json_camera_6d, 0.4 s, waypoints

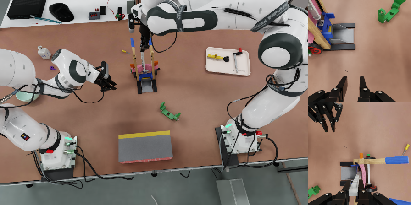R -62 -288 945, -24 44 87, -13 -90 42, 17. L -237 -95 1037, 52 31 79, 10 90 -42, 26. Camera 1050, -1 -42 -91
{"right": {"position": [-0.062, -0.288, 0.945], "rotation": [-0.963, 0.011, -0.268, -0.127, -0.899, 0.419], "gripper": 0.017}, "left": {"position": [-0.237, -0.095, 1.037], "rotation": [0.847, -0.302, -0.436, 0.103, 0.900, -0.423], "gripper": 0.026}}

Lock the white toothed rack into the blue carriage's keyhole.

{"right": {"position": [-0.062, -0.285, 0.951], "rotation": [-0.963, 0.011, -0.268, -0.127, -0.899, 0.419], "gripper": 0.000}, "left": {"position": [-0.236, -0.095, 1.037], "rotation": [0.847, -0.302, -0.436, 0.103, 0.900, -0.423], "gripper": 0.026}}
